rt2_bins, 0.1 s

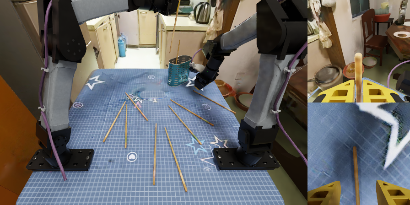R 385 -254 52, 22 12 -97, 63 -77 5, 35. L 468 -95 402, 56 -82 -14, -83 -55 -10, 5. Camera -237 4 478, 76 -1 -66, -1 -100 0

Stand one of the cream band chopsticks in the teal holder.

0 129 128 127 128 127 128 156 129 127 127 127 129 129 255
